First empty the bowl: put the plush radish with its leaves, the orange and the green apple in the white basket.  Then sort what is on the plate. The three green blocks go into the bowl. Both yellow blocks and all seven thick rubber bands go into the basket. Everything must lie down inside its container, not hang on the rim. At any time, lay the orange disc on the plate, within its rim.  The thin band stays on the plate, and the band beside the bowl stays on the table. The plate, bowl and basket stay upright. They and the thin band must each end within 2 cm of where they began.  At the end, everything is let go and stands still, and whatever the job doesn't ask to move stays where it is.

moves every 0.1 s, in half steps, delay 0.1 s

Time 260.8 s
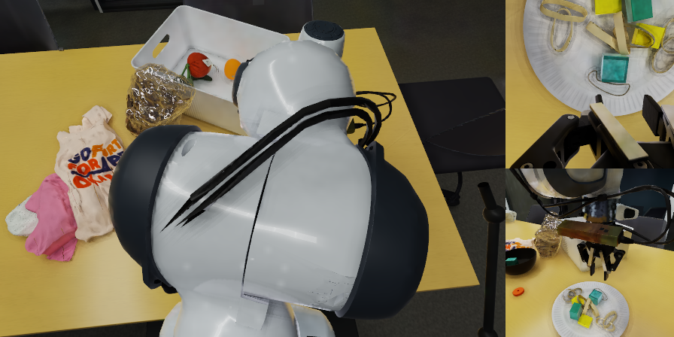C562 R528685369500600500401500487044e499559271

hold
R498502496
R498502496
R502518481499506502500
R505536465499512502500
R506558464500512500500
R506572469500510500500
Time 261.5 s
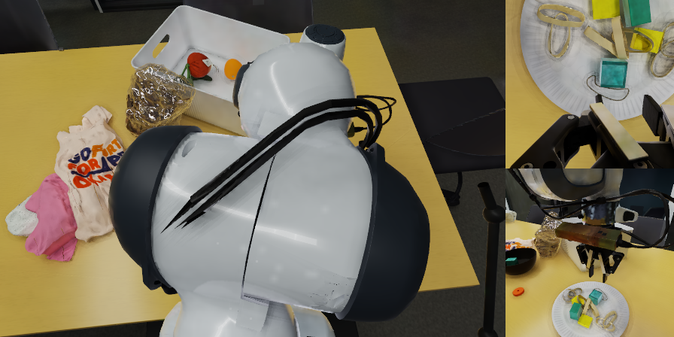C562 R528688366499600500401499489044e499559271

R505570481500508497500
R505566494500506497500
R506556502
R505550507
R504542508
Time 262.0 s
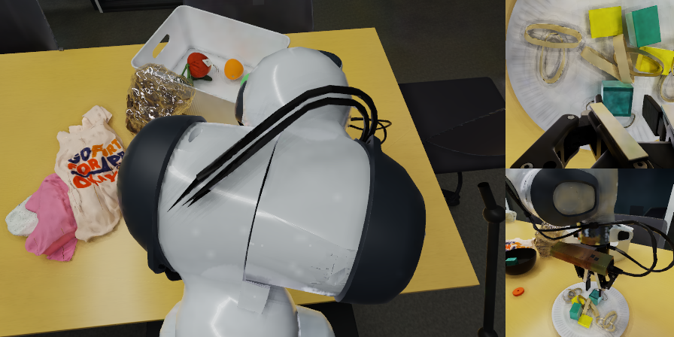C562 R528697363499600500400499491044e500559274

R503536510
R501528508
R501520508
R501516508
R501512508
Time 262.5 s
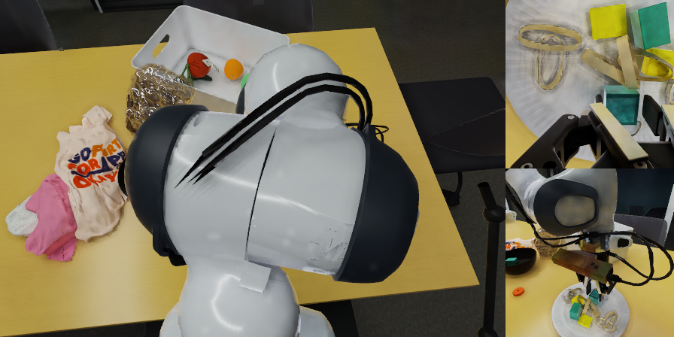C562 R528701363500600500400500492044e500560277

R501512508
R501512508
R499510507500500500460
R499508507500500500460
R499504507500500500460
R501502506500500500468
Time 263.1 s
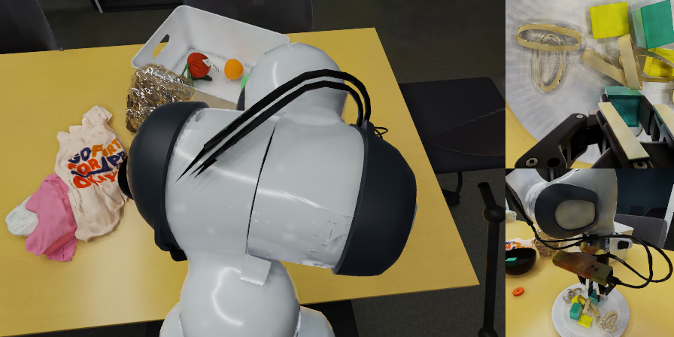C562 R529702363500600500400500492032e500561278

R499486504500500500469
R500470503500500500469
R500444500
R501420496
R500404490
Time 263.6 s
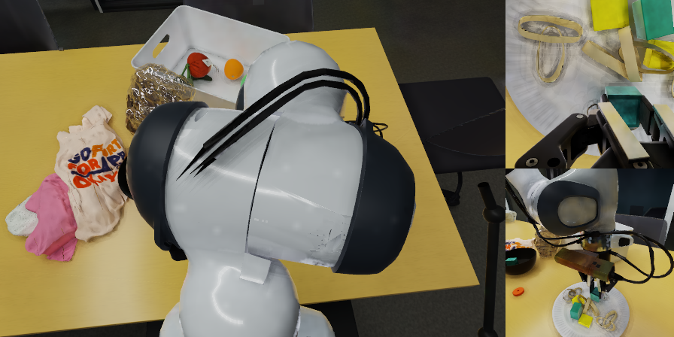C562 R528699366500600501400500492032e500560277

R502396484
R503418480
R506446477
R507470475495502496490
R508484473494502495490
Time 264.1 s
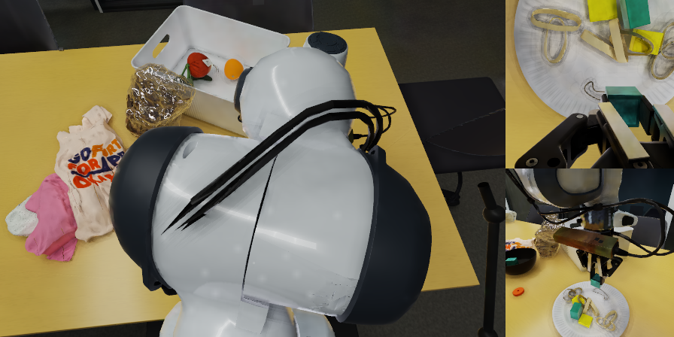C562 R527688367498600502400498491032e499558270

R507488475494502495490
R509488476494502495490
R508486481
R503486487
R499490492
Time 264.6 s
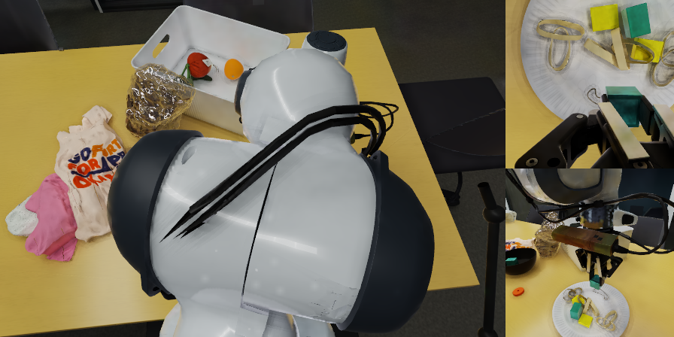C562 R529687365500600499400500492032e499558269

R497496495
R498502496
R497504498
R500504500
hold
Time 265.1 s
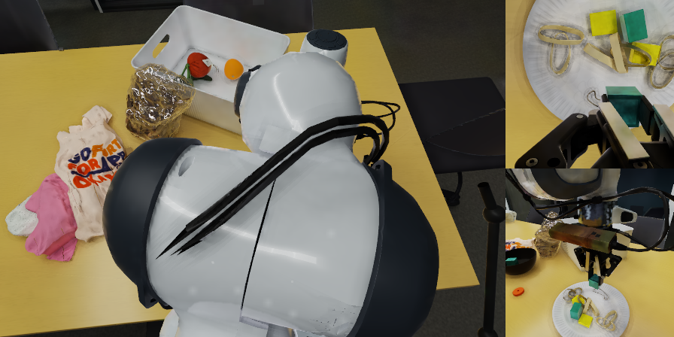C562 R528686364500600499400500492032e499558267

hold
R502502504
R502502504
R502502504
R502502504
R502502504
R473496502
R446490498
R395480491
R354470481502496501490
R324462471
R313456462500494500490
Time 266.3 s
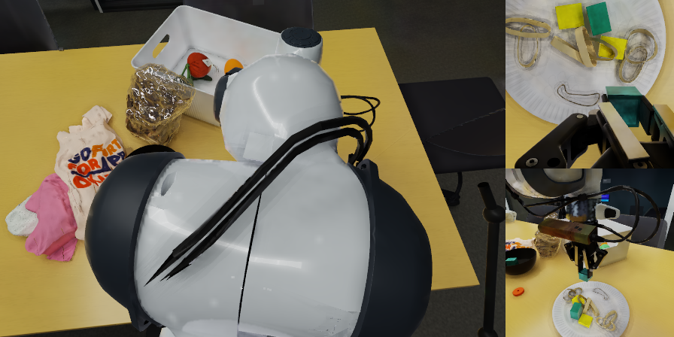C562 R514685364500600500400500491032e497557264

R313454459500494500490
R319454458500492500490
R322458461497492500490
R321464463497494500490
R318474466496494502490
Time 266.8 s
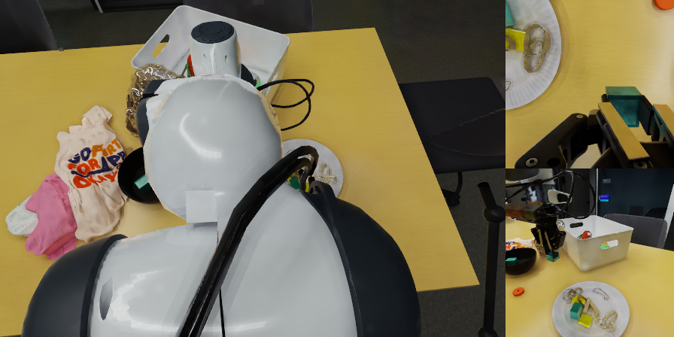C562 R476677359502600501401502484032e493556255

R313482469496496505490
R314508478496498505490
R316532484495498503490
R336574498492500504490
R355610513492502504490
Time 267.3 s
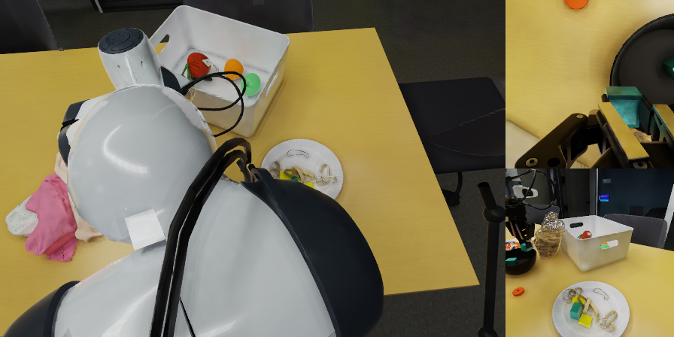C562 R443677353502600503402502479032e488557257

R397620521492502504490
R432616525493502502490
R461598523
R475578521
R483548515
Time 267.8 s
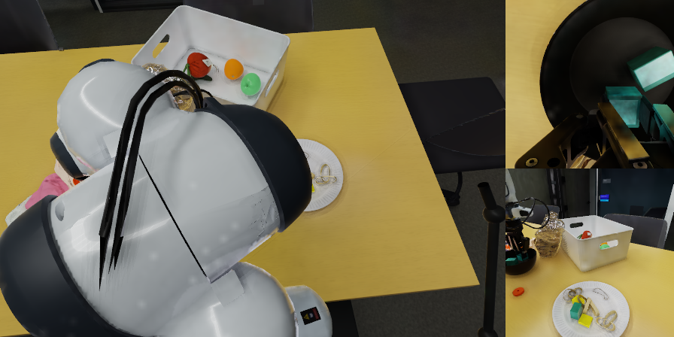C562 R431696354501600500402501480032e482560272

R486526512
R489510511
R490504510
R491504508
R492504507
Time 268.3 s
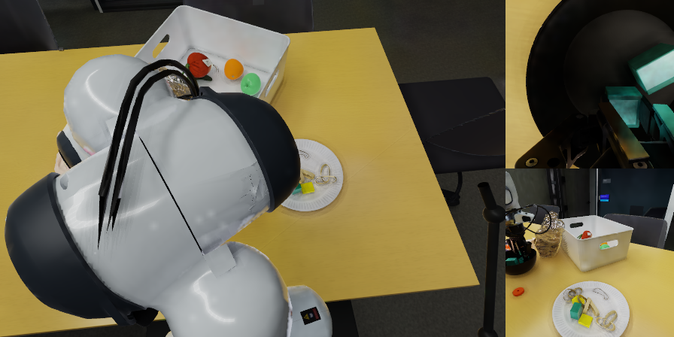C562 R430698355500600500402500480032e481561277

R493506505499502502514
R495506503499500502512
R496506502500500500511
R499504502500500500511
hold
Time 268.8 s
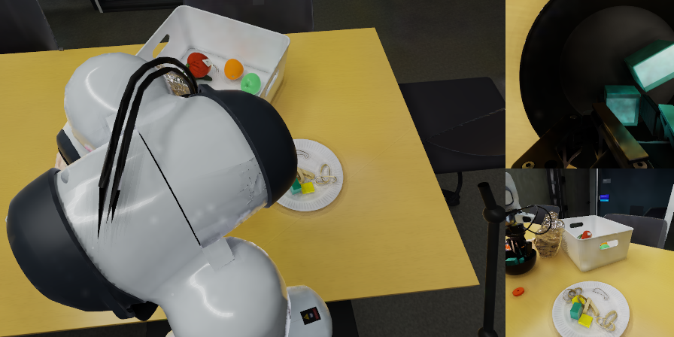C562 R429699356500600500402500480042e480562278

hold
R504498501
hold
hold
hold
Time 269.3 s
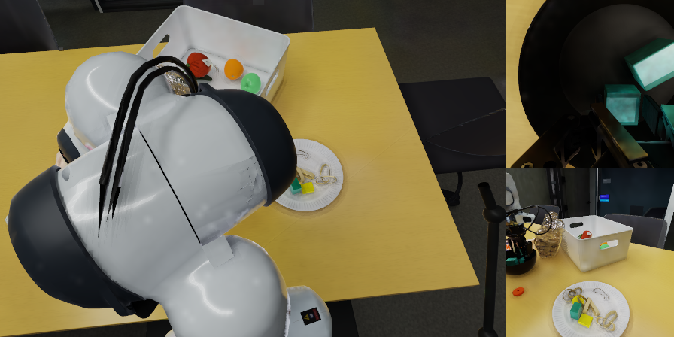C562 R429699356500600500402500480043e481562277

hold
R504474495
R505450494
R533412478
R559382460
R604378449497496500500
R637388443498494503500
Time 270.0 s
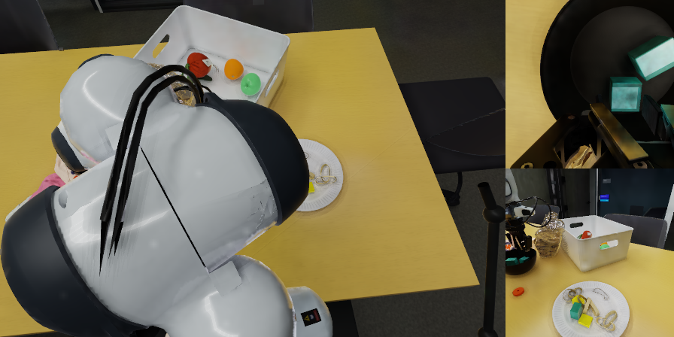C562 R434688356502600501402502481043e484559269

R664412444498492503500
R676432448496492505500
R675448453496488505492
R669458458497488508492
R666464461497486508494
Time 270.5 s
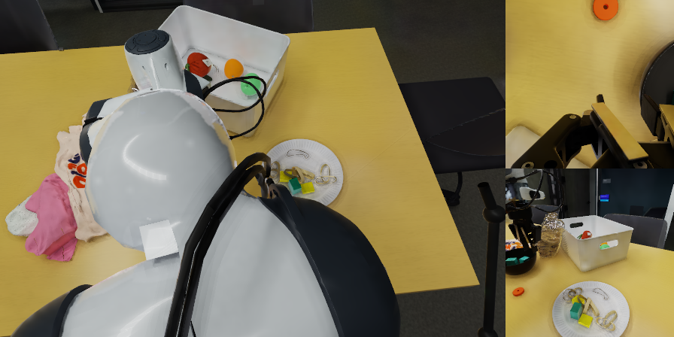C562 R466675352503600501403503478034e492556249

R665468462498484506500
R667476466499482504500
R666480468499482504500
R664492469498484503500
R663502471498486503500
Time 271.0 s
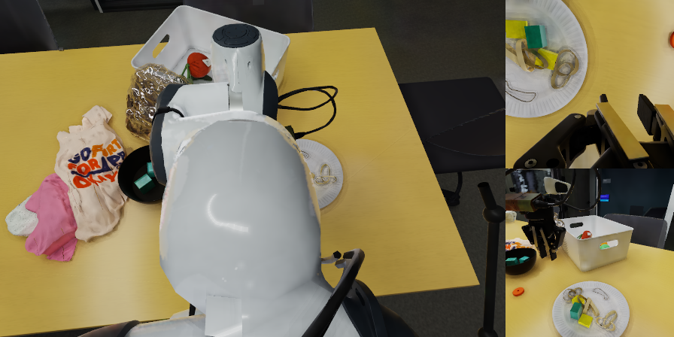C562 R499671350502600501404502472034e497557241

R649532473498486503500
R634558476496488505500
R591572485499490504500
R556580493499490504500
R523558500499492502500
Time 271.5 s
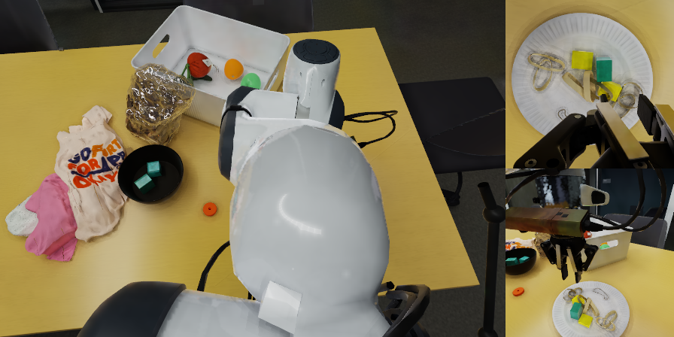C562 R524679346501600500405501469034e499557243

R506536502499492502500
R499516502500494503500
R499504502500494503500
R497500500502494504500
R497500500502494504500
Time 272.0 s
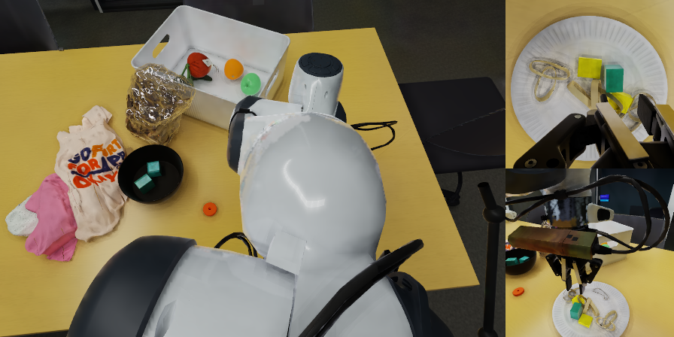C562 R525683346501600499405501468034e500556248

R497500500
R496500502
R497516488
R501532473500496503500
R502556471
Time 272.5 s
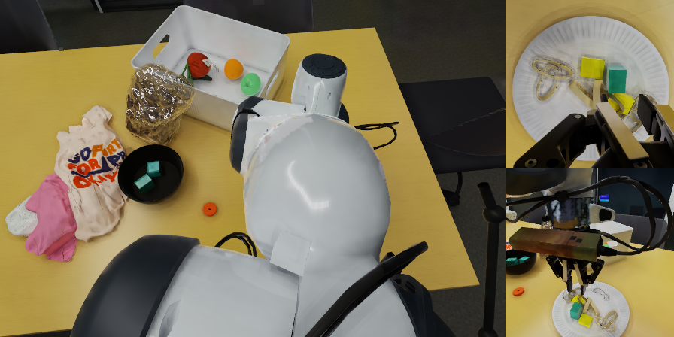C562 R526684345500600499406500465034e500556248

R501572473
R501570483
R499564492
R497552498
R496544502
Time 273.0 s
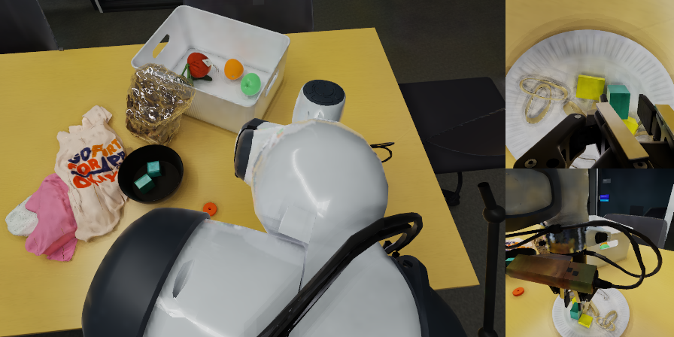C562 R526694342500600500407500464034e501556252

R496536502
R496532502
R496522502
R494516501
R494510501
